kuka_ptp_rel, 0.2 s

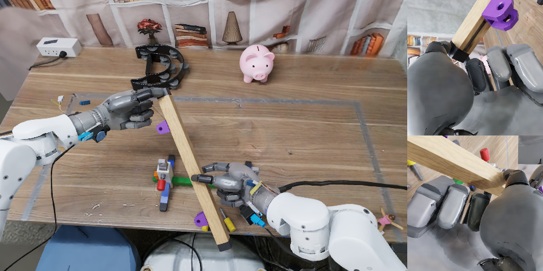R joints -64 -42 -15 -146 70 -58 -33, 381 22 173, 2 97 -24, -59 21 78, 26, tips -37 -147 233, -36 -183 234, -9 -140 134, 11 -142 126, 27 -153 114. L joints 52 37 -1 -111 -56 49 -18, 547 109 277, 3 -97 24, 62 -17 -77, 26, tips -39 151 227, -39 186 228, -13 148 138, 9 151 137, 24 157 119. Camera 111 -3 786, 53 2 -85, 3 -100 0

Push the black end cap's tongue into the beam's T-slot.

R: PTP_REL {A1 -0.03, A2 -0.05, A3 0.04, A4 -0.08, A5 0.10, A6 0.08, A7 -0.11}
R: GRIP(0.0)
L: PTP_REL {A1 -0.60, A2 0.01, A3 -0.40, A4 0.31, A5 -0.06, A6 0.14, A7 0.28}
L: GRIP(0.0)
